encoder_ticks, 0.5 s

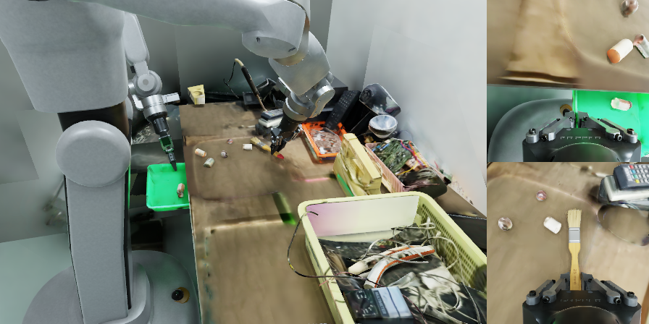R joints 6 87 -89 53 43 -9 -45, 470 117 26, -14 42 -90, 94 33 1, 17. L joints 52 -16 63 -100 -99 -1 8, 164 222 -57, 20 -56 -80, -3 -82 57, 5. Camera 152 -798 600, 20 82 -54, 97 -23 0
2120,3043,1034,2653,2535,1940,1537,17,2643,1868,2761,915,925,2040,2144,5

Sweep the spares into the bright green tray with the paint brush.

2097,2898,1079,2922,2492,1798,1661,0,2643,1871,2761,920,925,2042,2148,0
